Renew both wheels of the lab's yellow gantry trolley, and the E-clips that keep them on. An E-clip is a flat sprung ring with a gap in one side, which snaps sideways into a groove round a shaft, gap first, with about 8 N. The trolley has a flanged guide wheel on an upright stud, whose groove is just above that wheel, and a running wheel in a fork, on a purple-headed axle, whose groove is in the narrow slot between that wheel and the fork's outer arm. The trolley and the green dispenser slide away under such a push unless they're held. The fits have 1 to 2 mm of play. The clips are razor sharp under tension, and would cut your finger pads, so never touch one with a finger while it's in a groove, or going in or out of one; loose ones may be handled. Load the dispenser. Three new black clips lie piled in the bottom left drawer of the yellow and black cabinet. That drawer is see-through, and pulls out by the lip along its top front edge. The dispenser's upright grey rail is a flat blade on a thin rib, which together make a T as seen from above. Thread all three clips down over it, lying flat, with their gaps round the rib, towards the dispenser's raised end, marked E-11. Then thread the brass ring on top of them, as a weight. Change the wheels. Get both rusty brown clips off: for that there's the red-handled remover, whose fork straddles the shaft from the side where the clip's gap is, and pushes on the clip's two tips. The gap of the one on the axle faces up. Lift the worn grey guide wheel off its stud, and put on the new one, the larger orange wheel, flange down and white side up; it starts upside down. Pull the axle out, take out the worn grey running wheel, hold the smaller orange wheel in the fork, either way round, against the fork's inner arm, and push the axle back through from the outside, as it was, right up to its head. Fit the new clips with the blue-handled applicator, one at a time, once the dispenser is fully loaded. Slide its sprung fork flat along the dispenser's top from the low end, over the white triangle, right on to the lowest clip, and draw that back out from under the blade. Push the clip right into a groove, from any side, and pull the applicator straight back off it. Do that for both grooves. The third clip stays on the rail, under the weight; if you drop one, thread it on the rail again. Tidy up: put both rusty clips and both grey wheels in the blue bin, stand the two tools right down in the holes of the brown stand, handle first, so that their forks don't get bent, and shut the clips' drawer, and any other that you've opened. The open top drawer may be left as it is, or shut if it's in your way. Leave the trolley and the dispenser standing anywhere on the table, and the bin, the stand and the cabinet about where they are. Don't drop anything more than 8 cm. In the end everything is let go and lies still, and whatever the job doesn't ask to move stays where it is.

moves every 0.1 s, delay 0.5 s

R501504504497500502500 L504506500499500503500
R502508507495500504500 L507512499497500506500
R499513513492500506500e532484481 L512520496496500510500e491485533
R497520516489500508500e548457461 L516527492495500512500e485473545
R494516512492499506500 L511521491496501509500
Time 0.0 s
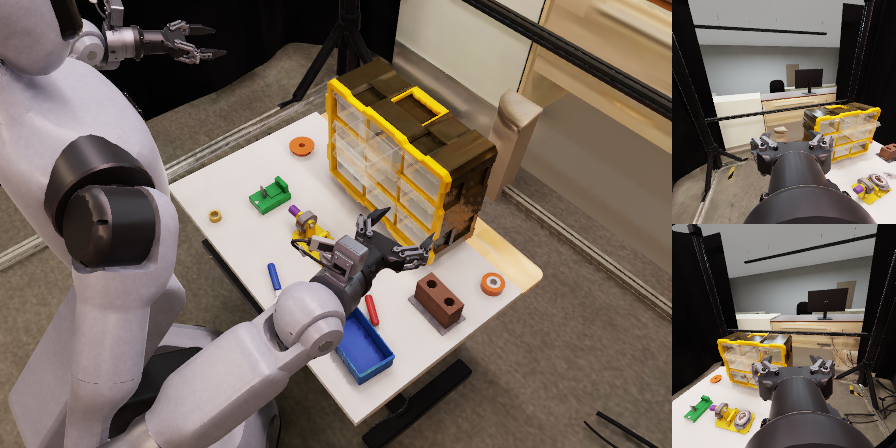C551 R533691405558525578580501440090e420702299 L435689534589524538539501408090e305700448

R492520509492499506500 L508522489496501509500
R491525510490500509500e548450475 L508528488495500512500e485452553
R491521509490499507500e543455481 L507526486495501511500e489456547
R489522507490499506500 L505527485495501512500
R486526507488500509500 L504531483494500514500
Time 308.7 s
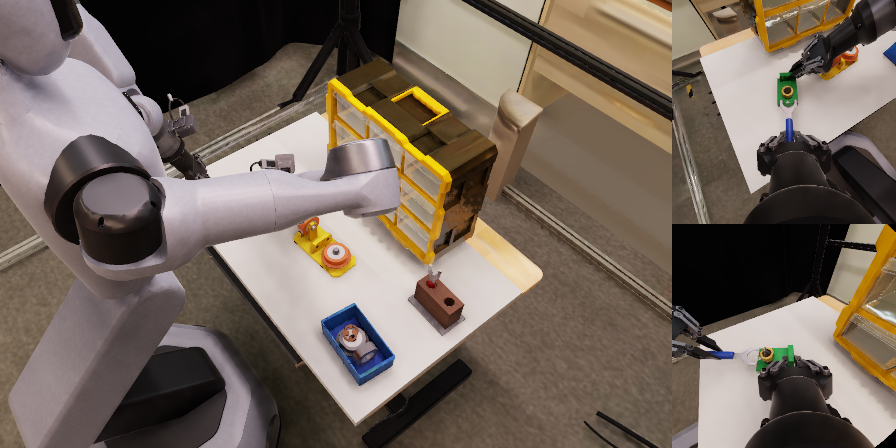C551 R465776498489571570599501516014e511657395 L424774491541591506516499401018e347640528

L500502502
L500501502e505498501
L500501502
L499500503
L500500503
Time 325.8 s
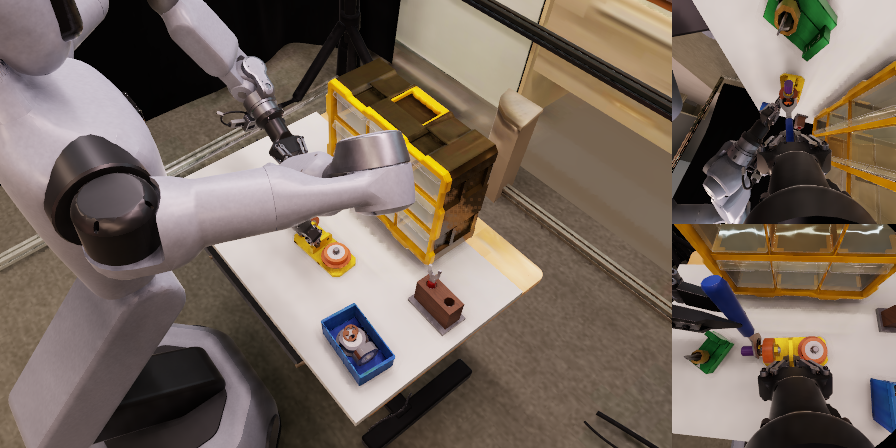C551 R488779455525594523568500427010e515647388 L486744472553541426571527565018e396638526

hold
hold
hold
hold
hold
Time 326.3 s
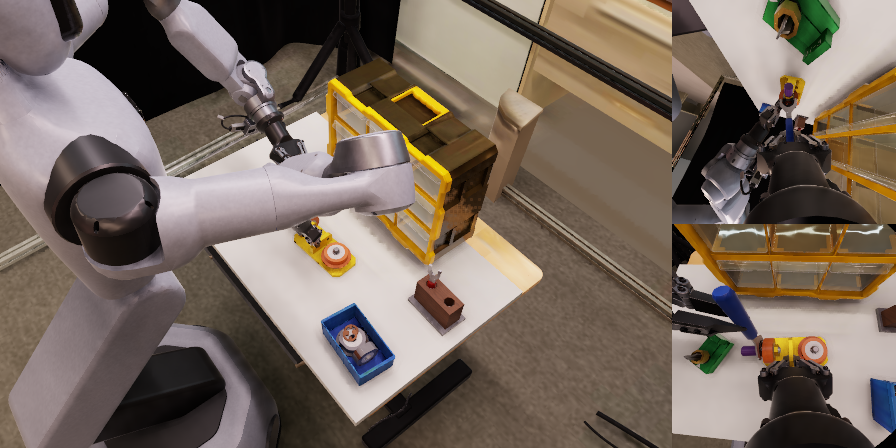C551 R488779455525594523568500427010e515647387 L485746472553541425571528565018e395641527

hold
L500502500
L499504499
L499505499
L499505499e494509502
L499505499e493509502
L500504500
L500502499
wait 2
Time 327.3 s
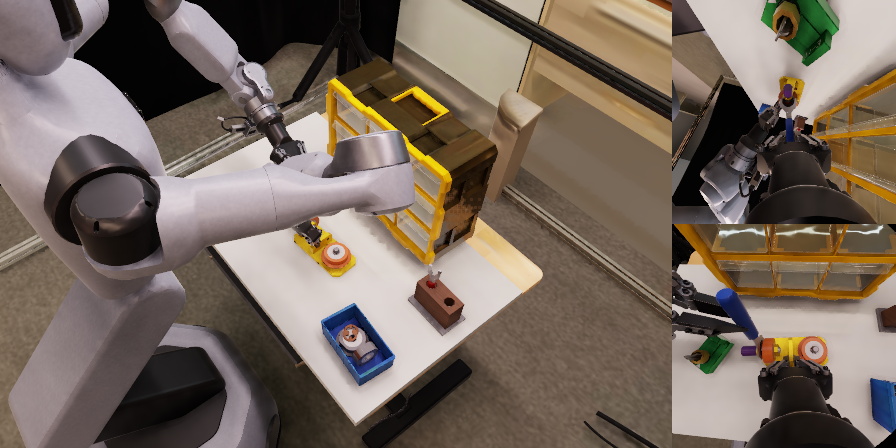C551 R488779455525594523568500427010e515647387 L485748471552541425571527565018e394643527

hold
L499502499
L499504499
L498505499
L498507499
L497508500
L497509499
L496508499e496506501
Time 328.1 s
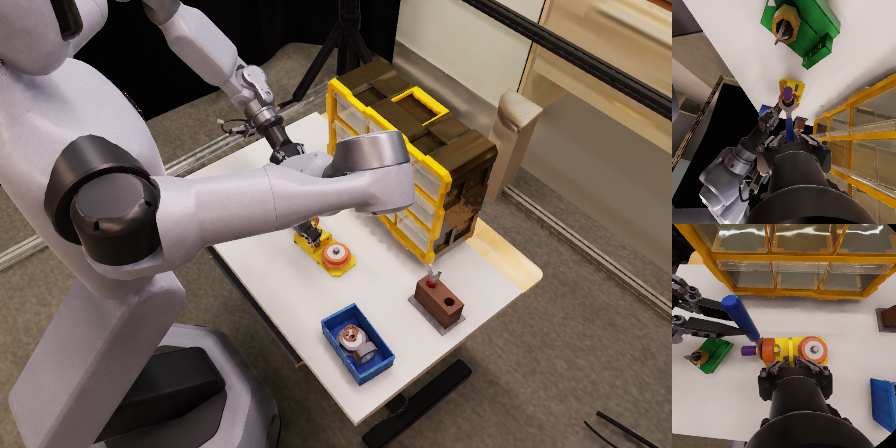C551 R488779455525594523568500427010e515647387 L485749471553540425571527565018e393645527

L497505500e495505501
L498503500
L498503500
L498503500
L498503500
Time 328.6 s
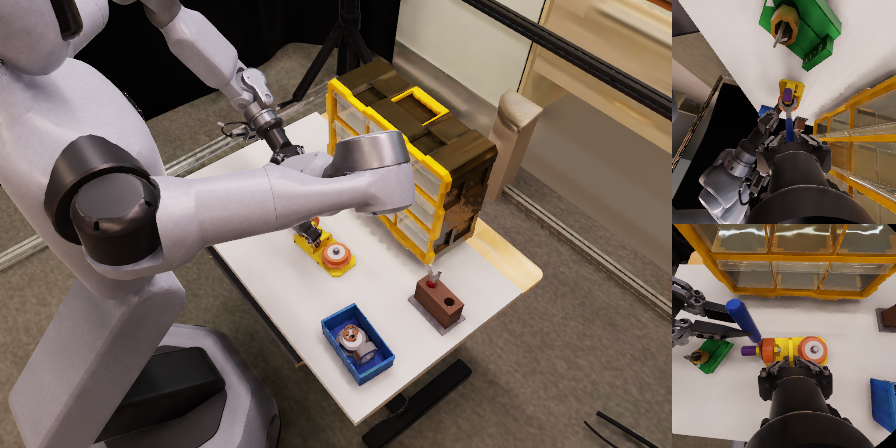C551 R488779455525594523568500427010e515647387 L485751471553540425571527565018e393646527

L498503500
L498503500
L498503500
L498503501
L498502501
L498502500
L498503500
L498503500
L499499501
L500495502
L501491502
L503488502
L505481503
L506476503
L506474503
L505476503
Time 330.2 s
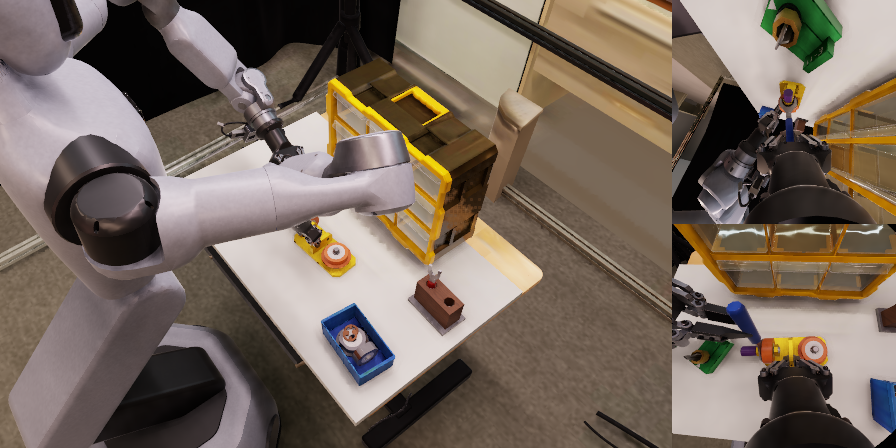C551 R488779455525594523568500427010e515647387 L485750471553541426571528565018e392646527

L504484502
L503492500
L501496499
L501496499
L501497499
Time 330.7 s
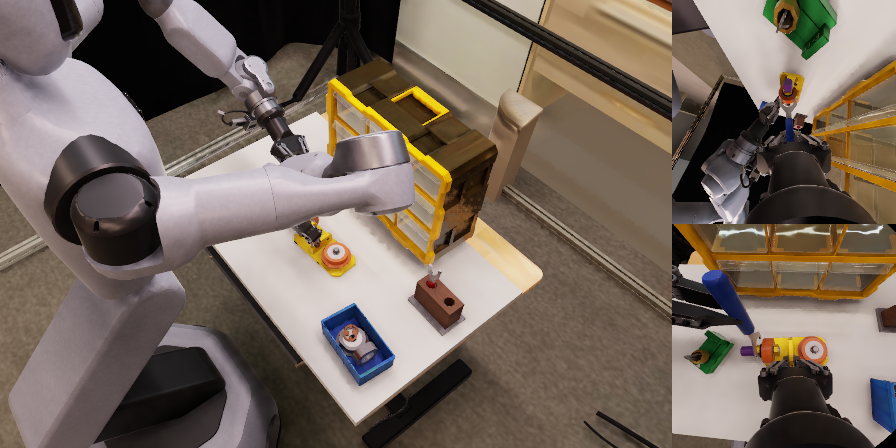C551 R488779455525594523568500427010e515647387 L486742473553541426571528565018e390641528

hold
hold
hold
R500500500500500500514 L502493502499499500490
R500500500500500500511 L503487503498498500490
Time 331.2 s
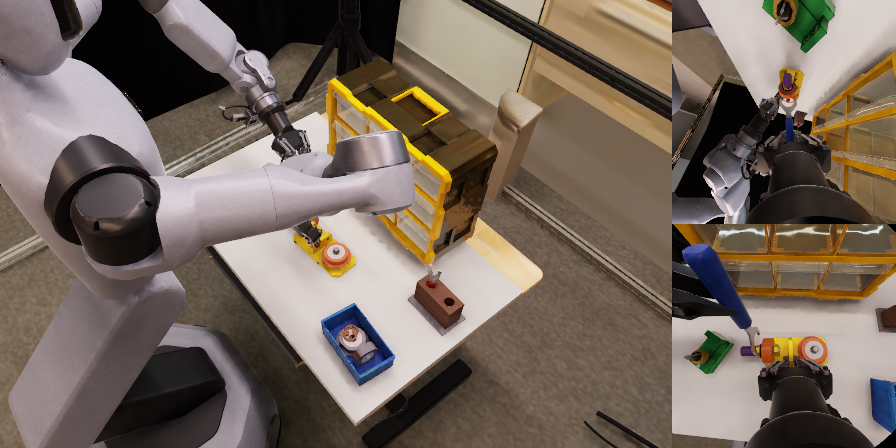C551 R488779455525594523568500427010e515647387 L487740473553541425571527565018e389640528

R498492499500500500509 L502486503495494500490
R497484497 L499489502491491502490
R497478497 L495494502489489503490
R497477497 L493495501488488503490
R496479497 L490497501487487504490
R496481497 L489498501487487504490
R498490498 L487501501487487504490
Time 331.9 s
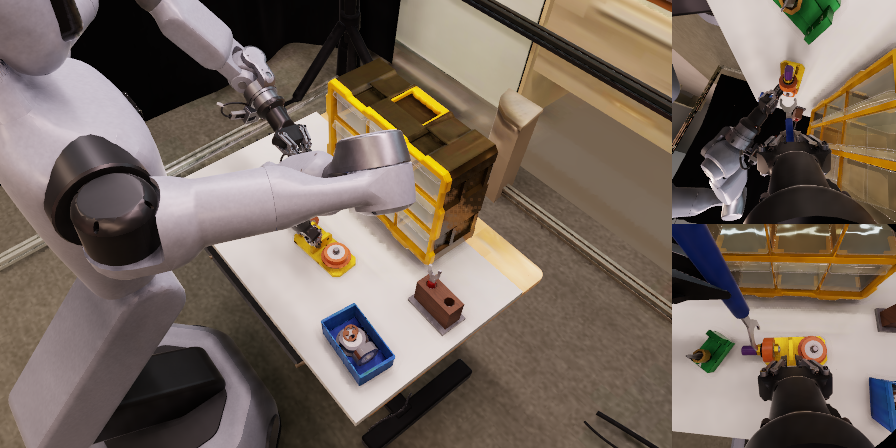C551 R487776455525594523568500427020e515646387 L488734474559536427565533569018e385639529

R500496500e502503493 L487501501487487504490
R500500499e502506493 L486502501487487504490
R498501498 L486502500487487504490
R499501498 L485504500487488504490
L484504500487488504490e489504499
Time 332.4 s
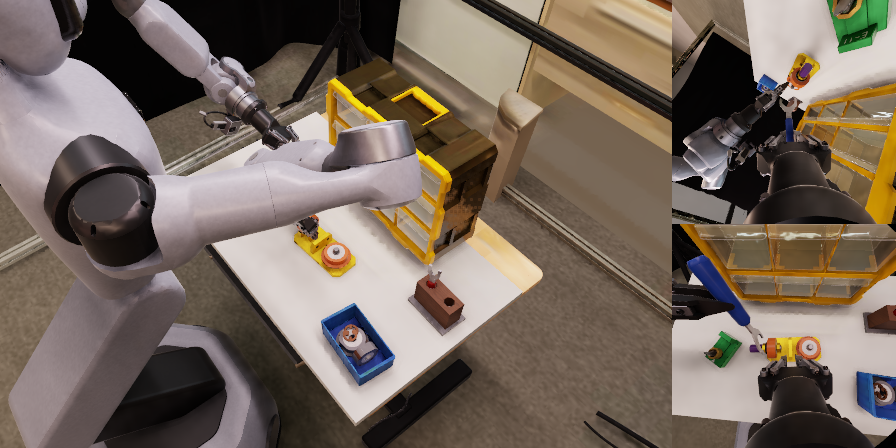C551 R485767454525594523568500427020e516640384 L484732476573524436545553572018e374643531

L484505502487487505490e490503499
L482507500487488505490
L482507501487488505490
L481507500486488506490
L483505500487488505490e492502499
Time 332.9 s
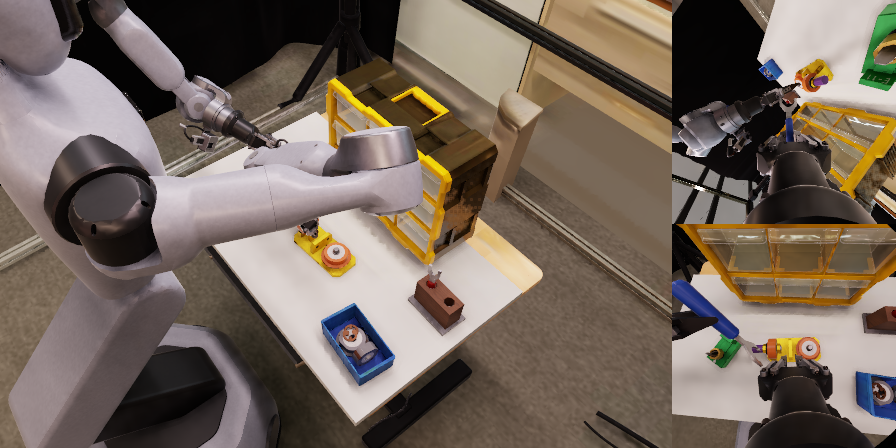C551 R486766454525594523568500427020e516641382 L478733479586516451524572566018e363647530

L483506500487488505490e497502499
L481508499487489506490
L481508500487488505490
L481509500487487505490
L482508500487488506490e500501500
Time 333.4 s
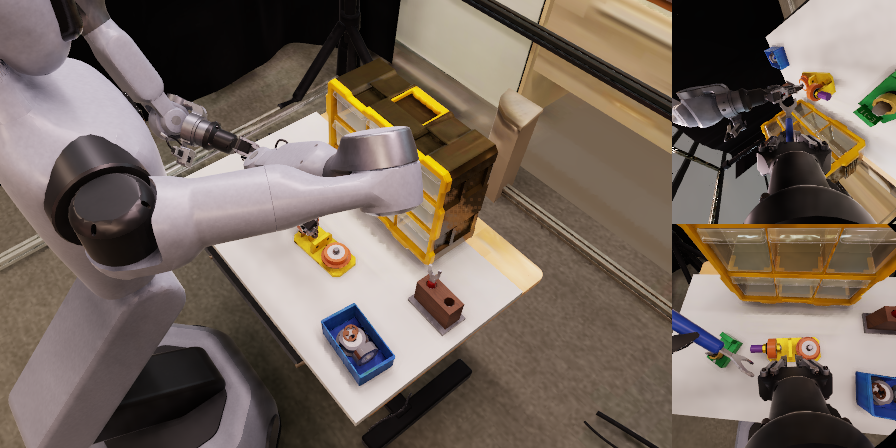C551 R486766454525594523568500427020e516641382 L470735481594515469503587549018e356650529

R499496501502497500509 L483507501487488506490e504499501
R498492503503494499509 L483508499487489505490
R496486507504490498507 L482508499487489505490
R494481512506487498500 L481510500487489506490e498501500
R492480515507485498500 L483508501487488506490e503499501
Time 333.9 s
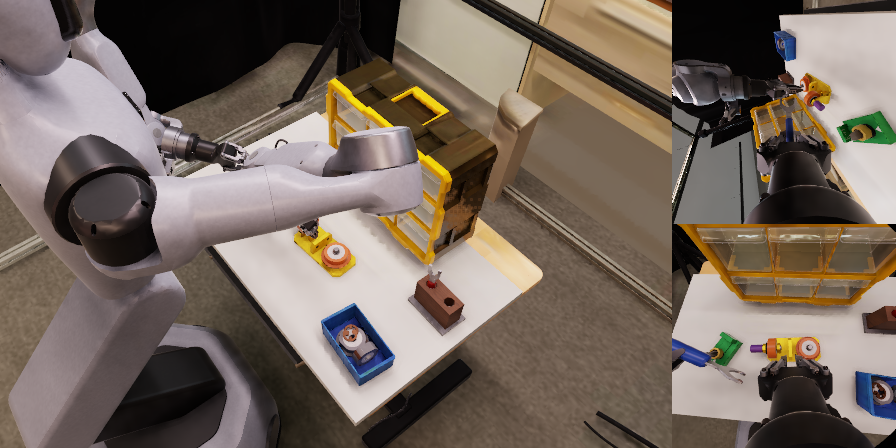C551 R486766453525594523568500427020e516640382 L461740483597519488484595526018e352652529

R490480518507484497500 L483508499487489506490
R489482520507484497500 L483508500487489506490
R488484521507484497500e500493498 L483509501487488506490e501500500
R488487522507484497500e500496499 L484509500487488506490e506499501
R487489524507485498500 L484509498487490506490
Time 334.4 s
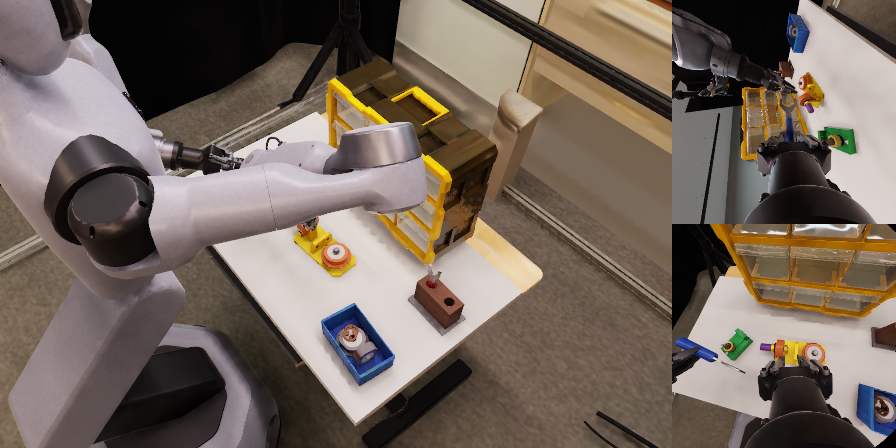C551 R483760458521591536581504442029e517636380 L452744485596528504472596498018e351652528

R488493524507485498500 L484508500487489505490
R489496525507484497500 L484509502487488506490e502498501
R491501524507484497500 L485509500487488506490e507496502
R491504525507485497500 L486508499488489506490
R492512523507485497500 L485509500487489506490
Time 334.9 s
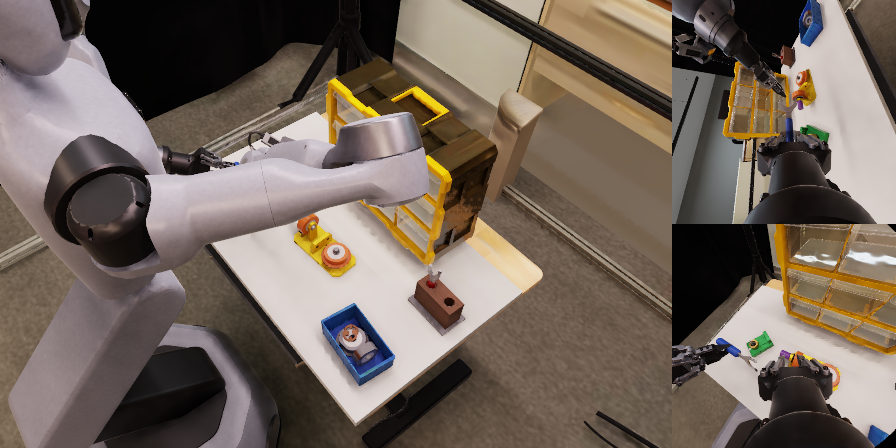C551 R476753468513585552594506467029e517632379 L445749486590540515465589472018e350652528

R491517523507485497500 L486509502487489506490e502493501
R496523518505488498500 L487509503488488506490e509492503
R497525516505490498500e498525509 L489508501488489505490
R501523513503495498500e499524506 L488509500488489505490
R500519510 L488509503488488506490e502490501
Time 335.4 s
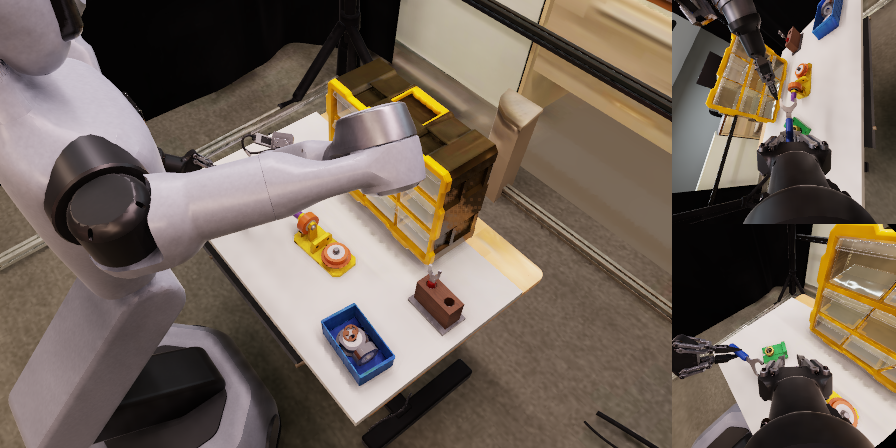C551 R468752483497575566600504501029e515634385 L435755487579556523466573441018e348650528

R500507508 L491508502487488506490e505488502
R500502504 L492508501488489506490
R501499503 L491509503488489506490
R500499502 L493509503488489506490
R500498502 L495508504489488506490e500491500
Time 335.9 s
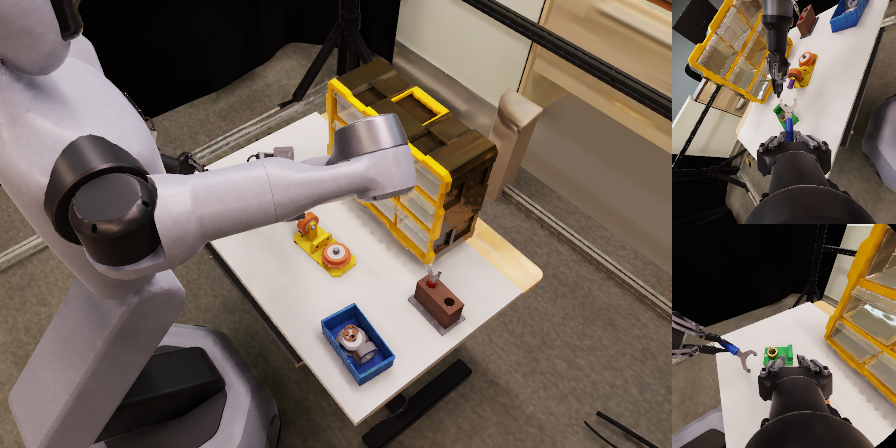C551 R466764490489571570599500515029e514643390 L427761489566570526475553419018e347647528

R500498502 L496508504489488505490e503492501
R500499502 L498509504489489506490
R500499502 L497510505489488507490
R500499502 L503508506489489506490
R500498502 L503509506489489506490
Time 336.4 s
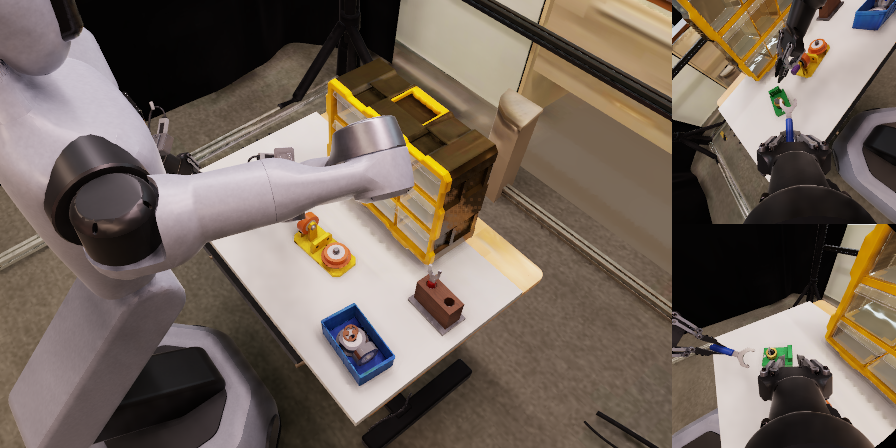C551 R466765490490571570599500515029e514644391 L422766489551584521489530405018e345643528

R500498502 L506508507492490505490
L508507505493492504490
L508506503496496502490
L506505504
L504506501
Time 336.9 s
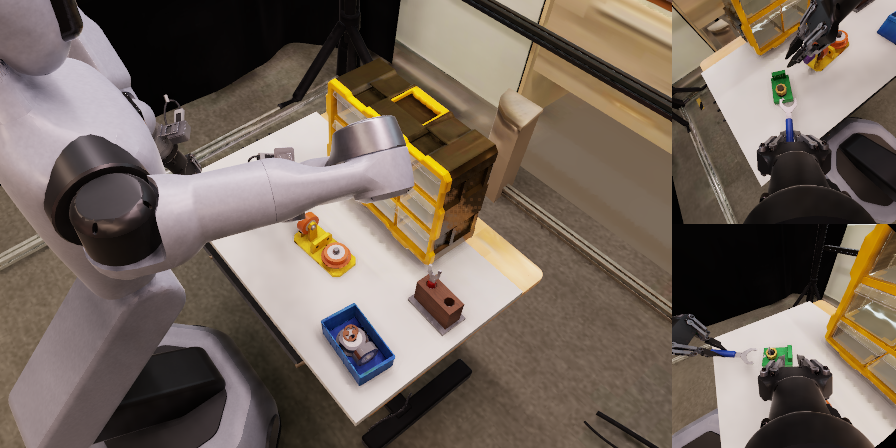C551 R466764490490571570599500515029e514644391 L420772489536593510509507401018e347640528

L504506501
L505506501
L503505501e513499502
L500503500e509498502
L499501501
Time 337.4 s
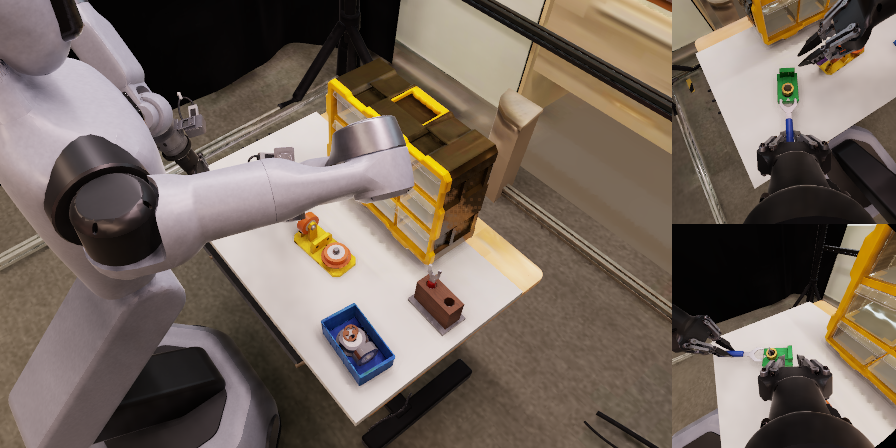C551 R466764490489571570599500515029e514644391 L424774491533594507516501401018e350640529

hold
hold
hold
hold
R499506503
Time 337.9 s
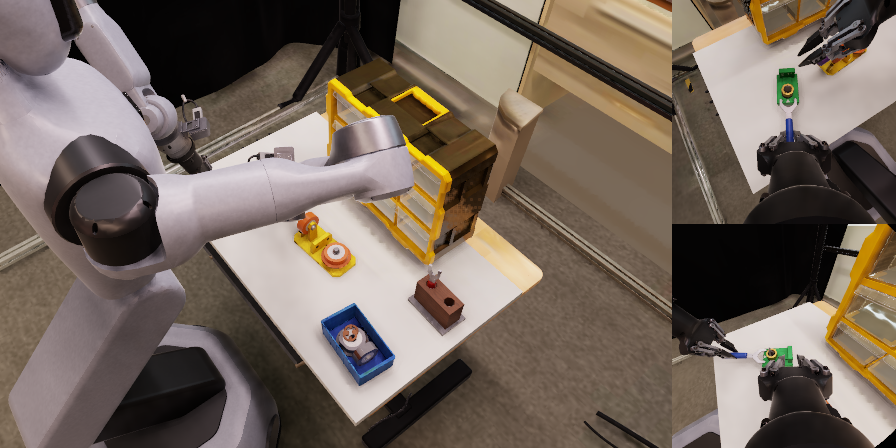C551 R466764491489571570599500515029e514644391 L425776491533594507516501401018e355640530

R498512507
R497517507
R498517507
R499511504
R499509503
R499510504
R498511504
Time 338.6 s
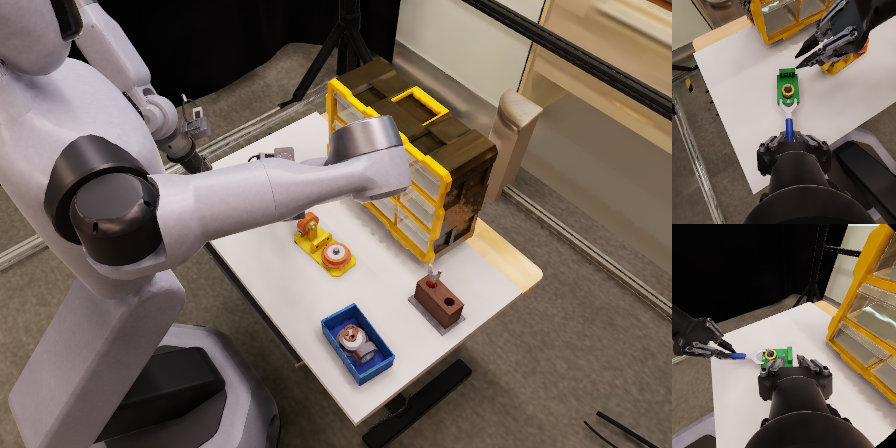C551 R466767493489571570599500515029e513647393 L425776491533594507516501401018e355640530

R498507502
R498506502
R498507502
R498508502
R498508502
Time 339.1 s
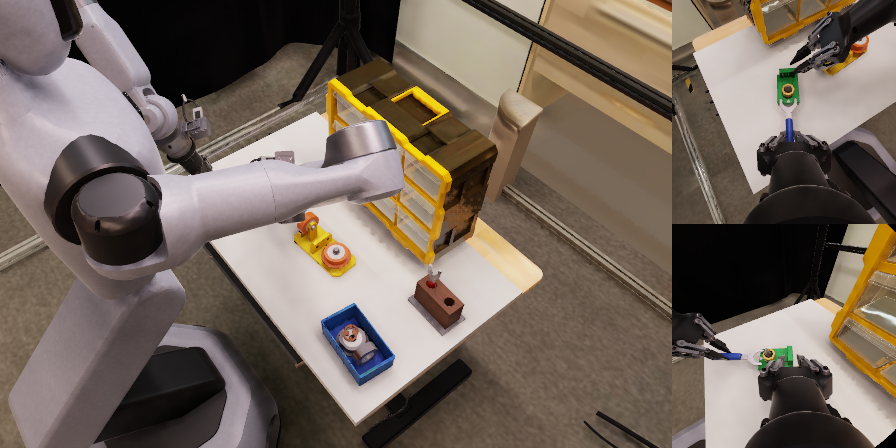C551 R466772496490571570599500515029e511651396 L425776491532594507516501401018e355640530

R499506502
R499504500500499501470
R499502499500499501470
R500502498499500500481
R500502498499500500486
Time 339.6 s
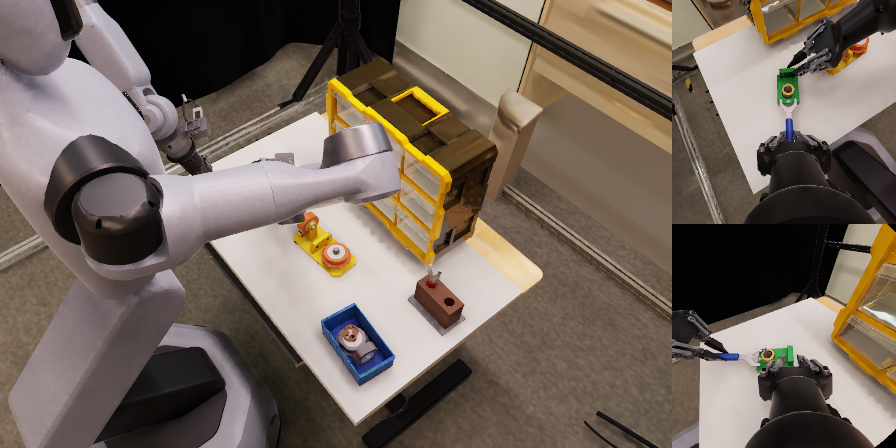C551 R465775497490571570599500515029e510653398 L425776491532594507516501401018e355640530

R500502498499500500486
R500502498500500500486
R500502498
R500502498
R500502498
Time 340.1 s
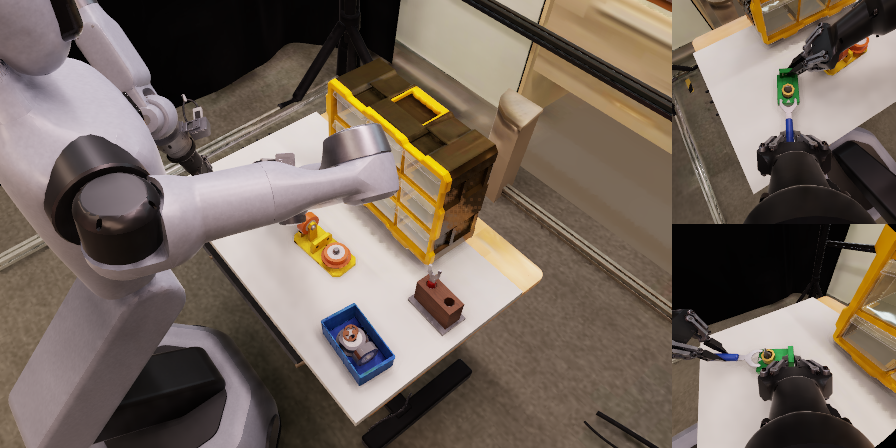C551 R465775498488570570599501516014e510654398 L425776491532594507516501401018e355640530

R500502498
R500502498
R500502498
R500502499
R500502499
R500502499
R500502499
R500502499
R500502499
R500502499
R500502499 L503502500
R500502499 L507503500499500499490
R500502499 L509503500
R500502499 L508503501499499498490
R500502499 L509502501
R500502499 L507501501
R500502499 L508500501e513497501
R500502499 L508500501e513497501
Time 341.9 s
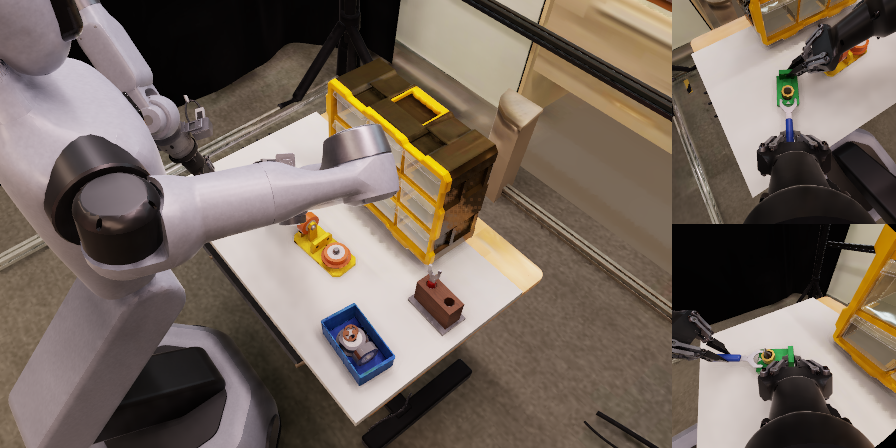C551 R465775498488570570599501516014e510654398 L427777491533594506515501401018e356641530

R500502499 L506500502
R500502499 L506500501
R500501499 L508500502
R500501499 L507500502
R499502499 L504500501
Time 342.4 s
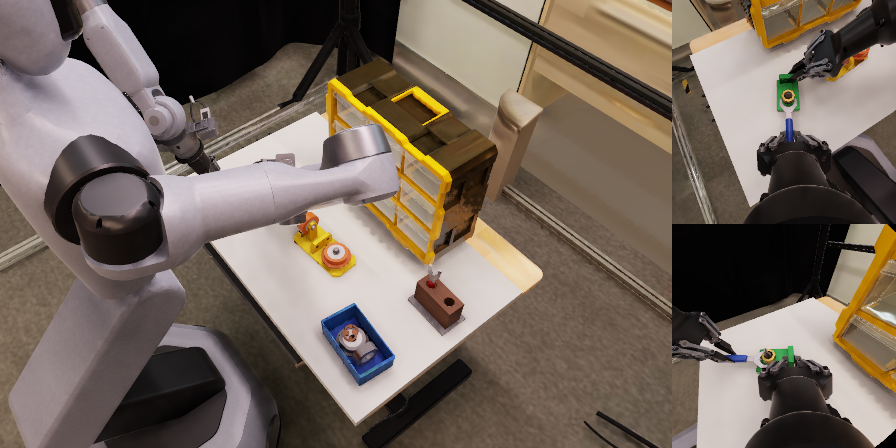C551 R465775498488570570599501516014e510654398 L431777492534594505516500401018e360641531

R499502498 L503499500
R499501498 L503499500
R498501498 L503499500
R499502498 L503499500
R499502498 L503499500
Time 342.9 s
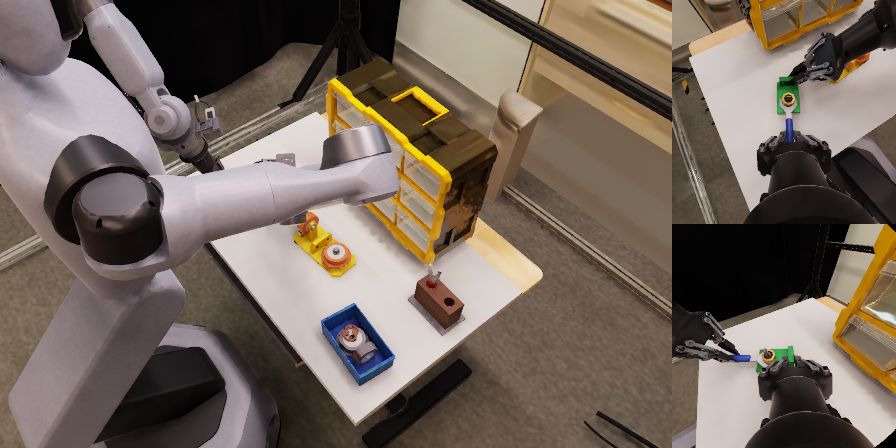C551 R465775498488570570599500516014e510654398 L433777492534594505516500401018e363640531

R498501498 L502499500
R498501498 L502499500
R498502498
R498502498
R498501498
R498501498
R498502498
R498502498 L501501500
R498501498 L500503501
R498501498 L498504501
R497502498 L496504500
R497502498 L494503500
R497501498 L491503500
R497501498 L489503499e500497500
R497502498 L486504497e500497500
R497502498 L485503497
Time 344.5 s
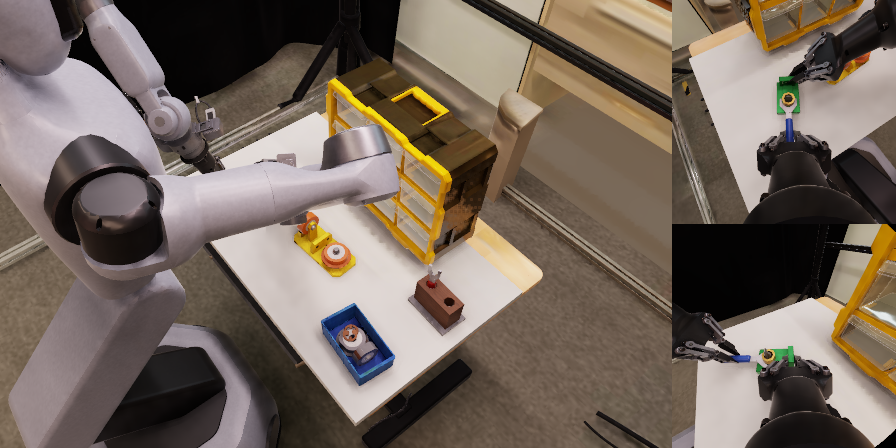C551 R466775498489570571599500515014e510654398 L433778492535594505516500401018e363641531

R497501498 L483503497
R497501498 L482503497
R497502498 L481503496
R497502498 L481502497
R497501498 L482502497
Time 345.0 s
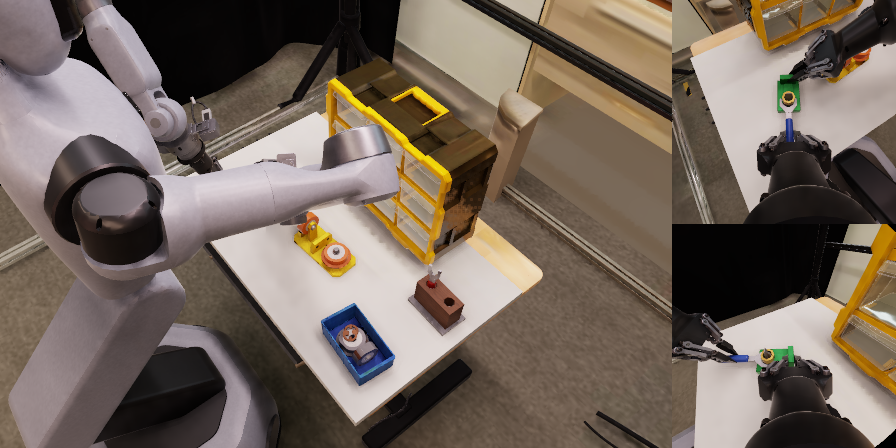C551 R466775498489570571599500515014e510654398 L431778492536593506516500401018e362640531

R497501498 L484501498
R497502498 L488501498
R497502498 L487498498500500500490
R497501498 L485495498
R497501498 L486498498
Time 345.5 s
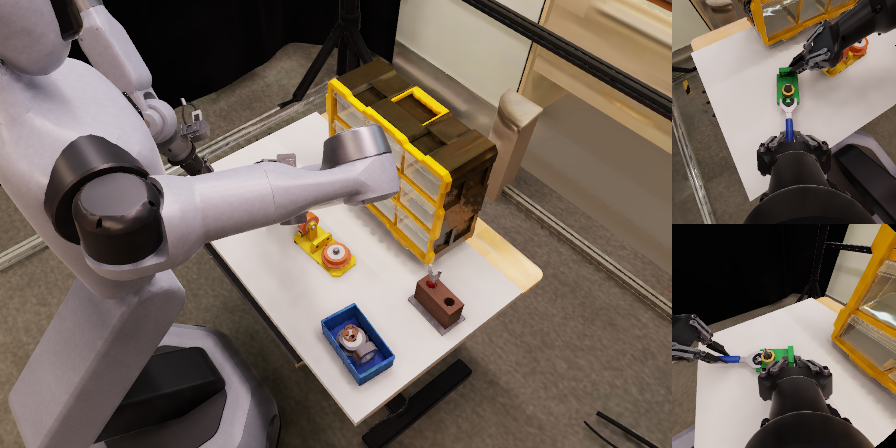C551 R466775498489570571599500515014e510654398 L426778491536593505516500401018e357640530

R497502498 L492500498
R497502498 L494501498
R497501498 L494502498
R497501498 L494502499
R497502498 L494502499
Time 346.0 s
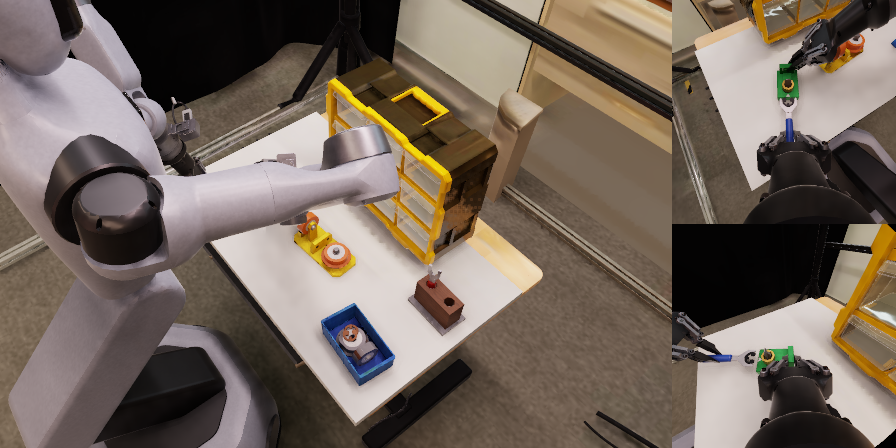C551 R466775498489570571599500515014e510654398 L421777491537593506516500401018e353639529

R497502498 L494502499
R497501498 L494502499
R497501498 L494502499
R497502498 L497501500
R497502498
R497501498
R497501498
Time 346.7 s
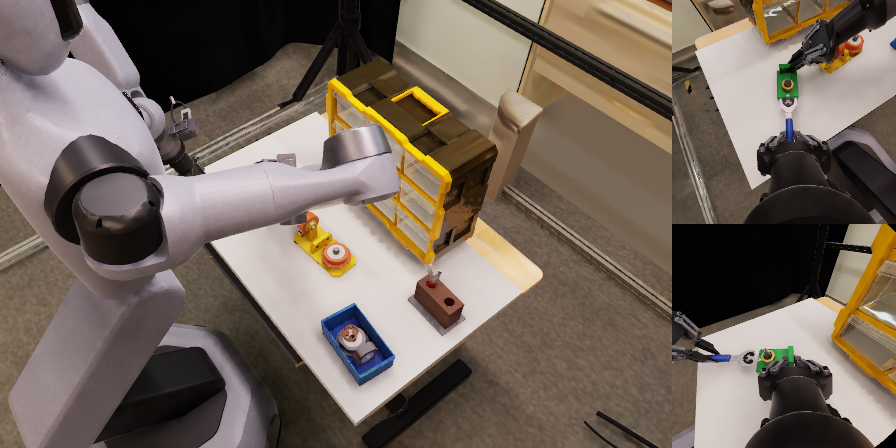C551 R466775498489570571599500515014e510654398 L421776490537593506516500401018e352639529

R497502498
R497502498
R497501498
R497501498
R497502498499500500516
R497502498499500500516
R497501499499500500514
R498498501
R498498501
R499498502
R499497502
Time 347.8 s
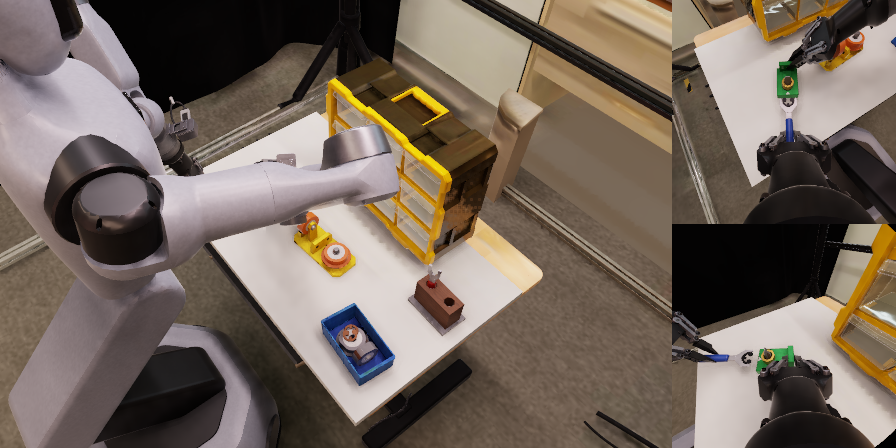C551 R465776497489571570599500515025e510654398 L420777490536593505516500401018e352639529

R500490497
R501483493
R503471487
R503464482
R505466478497507501491
R506471476494514503491
